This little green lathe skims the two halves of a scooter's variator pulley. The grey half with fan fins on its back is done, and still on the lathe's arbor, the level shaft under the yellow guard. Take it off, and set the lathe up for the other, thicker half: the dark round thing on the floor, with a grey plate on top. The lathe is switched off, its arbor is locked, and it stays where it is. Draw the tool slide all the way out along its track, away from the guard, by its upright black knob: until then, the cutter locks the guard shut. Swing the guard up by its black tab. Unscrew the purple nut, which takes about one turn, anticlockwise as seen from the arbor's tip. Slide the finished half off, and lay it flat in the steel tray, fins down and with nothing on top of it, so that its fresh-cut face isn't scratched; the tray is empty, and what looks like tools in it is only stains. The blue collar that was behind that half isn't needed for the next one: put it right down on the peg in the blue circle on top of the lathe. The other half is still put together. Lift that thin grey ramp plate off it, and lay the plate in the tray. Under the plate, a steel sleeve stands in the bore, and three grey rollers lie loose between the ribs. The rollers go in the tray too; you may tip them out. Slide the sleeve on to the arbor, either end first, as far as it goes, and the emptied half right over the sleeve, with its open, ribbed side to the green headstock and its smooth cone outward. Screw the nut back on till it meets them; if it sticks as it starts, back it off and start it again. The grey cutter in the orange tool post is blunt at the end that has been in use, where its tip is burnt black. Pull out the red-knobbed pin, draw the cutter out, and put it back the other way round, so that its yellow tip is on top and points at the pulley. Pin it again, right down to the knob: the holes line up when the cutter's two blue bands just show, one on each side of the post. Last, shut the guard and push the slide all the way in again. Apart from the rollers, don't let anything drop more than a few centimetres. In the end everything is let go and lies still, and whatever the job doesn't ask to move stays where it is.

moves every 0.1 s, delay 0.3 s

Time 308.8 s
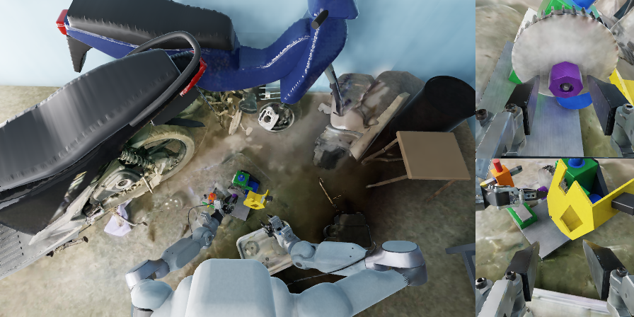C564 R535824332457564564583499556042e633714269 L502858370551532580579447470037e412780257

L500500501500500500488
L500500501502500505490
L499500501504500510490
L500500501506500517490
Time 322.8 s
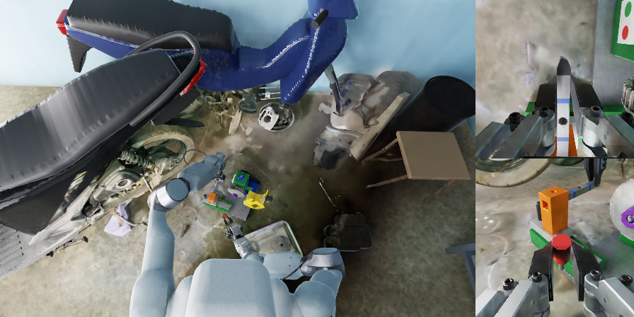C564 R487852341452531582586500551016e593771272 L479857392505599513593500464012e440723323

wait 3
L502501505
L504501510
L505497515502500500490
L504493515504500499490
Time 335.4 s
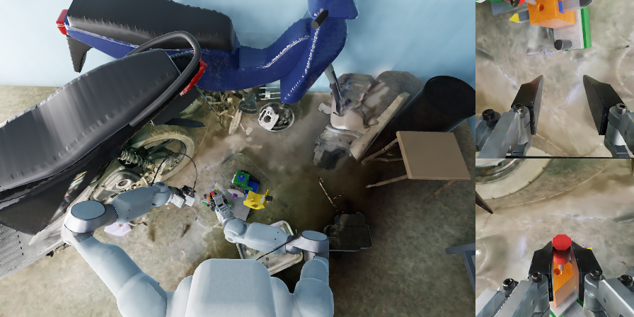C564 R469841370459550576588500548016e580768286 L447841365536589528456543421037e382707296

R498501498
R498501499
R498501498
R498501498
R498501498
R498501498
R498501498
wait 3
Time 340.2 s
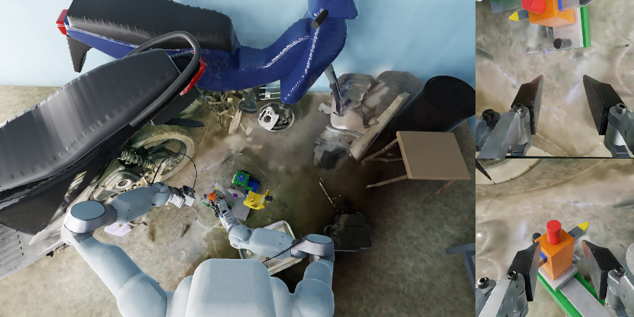C564 R474844361456551574586501551040e588767281 L447841365536589528457543420037e382707296

R554480472504487505508 L507517504488477492500
R556482477504487505508 L507518505487474491500
R559485482505488505506 L508518504486473491500
R562488487505488504500 L507519504486474491500
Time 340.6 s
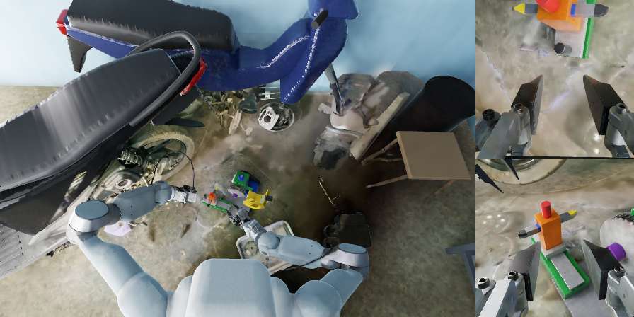C564 R495836348438543566574503567041e612755271 L449845366537589526482534408037e383711297

R566492491504489503500e523474474 L508519505488477492500
R568493496504490503500e517481476 L507519505489479493500
R568494498504491503500 L508520504492484494500e508524500
R567495500505491502500 L508521505495488496500e510523500
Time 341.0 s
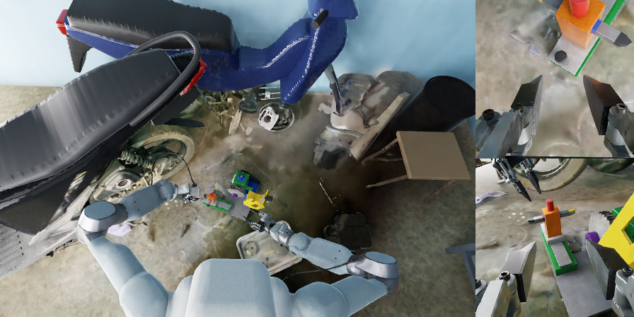C564 R518829339423533554559504581048e627740261 L453852368540589523524514404037e386720299

R556497510504492501500 L509522503496493498500
R545499522504493501500e493515501 L510522505
R529499536504494502500e485527508 L509520505
R521502544503497501500 L508519504
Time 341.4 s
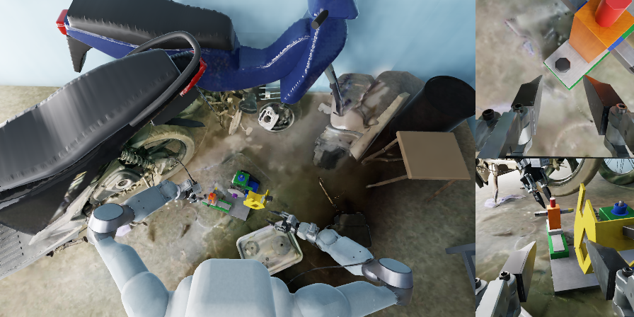C564 R542826336413525543545503589048e631736256 L456859370542588522544501410037e390728299

R514502539502498500500 L504511502500500500468
R511500531502499500500 L502504500500500500468
R508501516e490513504 L500501500500500500479
R505501507e496508497 L500501500501500500490
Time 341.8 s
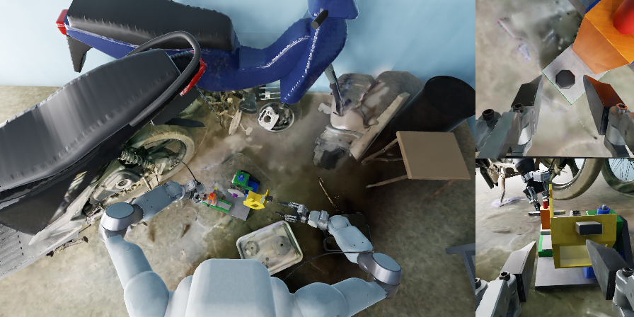C564 R552826348409521535536501593048e626743260 L460867372541588521545500411032e396733302

R503500502 L500501500501500500490
L500501500500500500490
hold
hold
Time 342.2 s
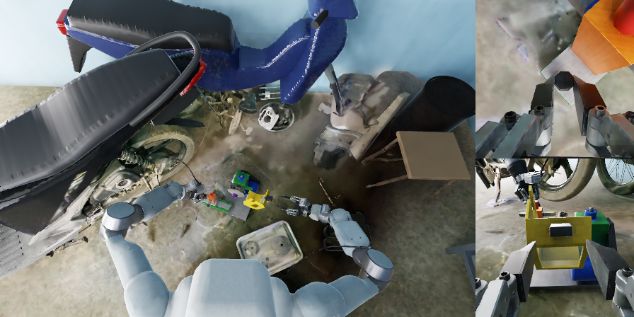C564 R554826353409521535536500593048e622748264 L460867371542588521545500411017e397734302

R494501503
R487503505
R480504507
R476505508e489514501
R479504507e489515499
R484500508
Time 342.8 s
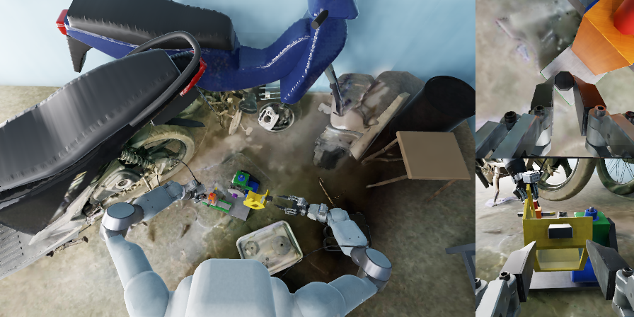C564 R551828355409521536536500593048e621749264 L460867371542588521545500411017e397734302

R493500505501501500465
R498500501500500500465
R500499500500500500476
R500499500500500500488
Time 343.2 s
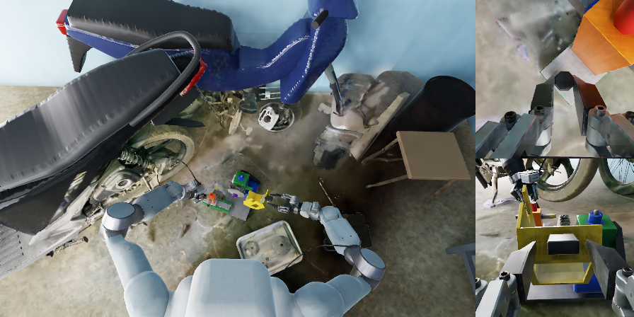C564 R544829358409521535536500593043e617753265 L460867371542588521545500411017e397734302

R500499500500500500488
R500499499500500500488
hold
hold
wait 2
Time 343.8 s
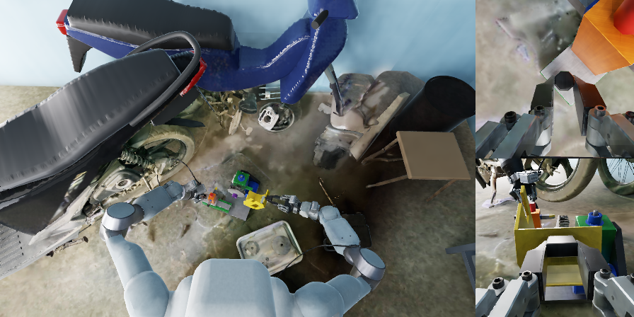C564 R543829358409521536536500593026e618753265 L460867371542588521545500411017e397734302

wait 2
R495495501499499498490
R490490503498499495490
R481483506498499493490
R474478509497500491490
R464475513497500489490
R457474515497499488490e502490509
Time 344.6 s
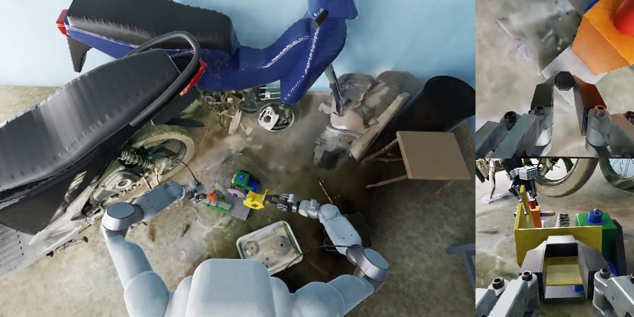C564 R542828358410527535536500593026e620750264 L460867371542588521545500411017e397734302

R454480516496499488490e495498515
R453484517496499488490
R452490517496499487490
R454495516496499486490
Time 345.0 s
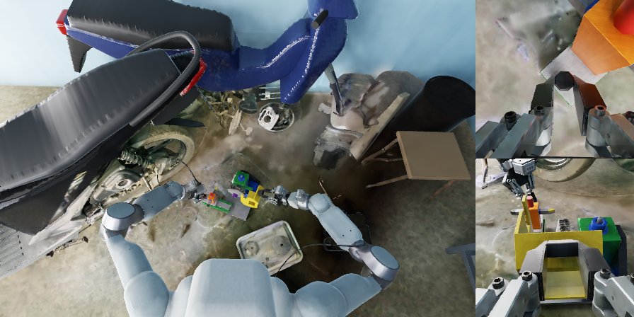C564 R529821363417546532537501593026e623743267 L460867371542588521545500411017e397734302

R455502516496499486490
R456507516496499486490
R458513515495499486490
R459518514495500486490
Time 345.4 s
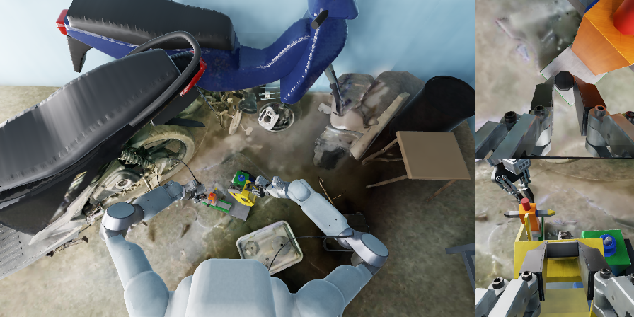C564 R512819370428564528537500593026e616744279 L460867371542588521545500411017e397734302

R463523513495500487490
R466526512495499487490
R474526509496499489490
R479525508496500490490
